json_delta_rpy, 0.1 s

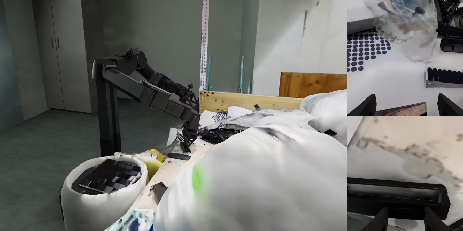R 512 -195 39, -19 -2 -98, 52 -85 -9, 35. L 416 248 134, 81 -30 -50, -34 -94 0, 59. Camera 984 -1733 795, -32 88 -34, 94 34 0

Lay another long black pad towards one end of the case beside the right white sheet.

{"right": {"position": {"x": -0.1, "y": -0.6, "z": 0.0}, "grip": 0.30}, "left": {"grip": 0.60}}
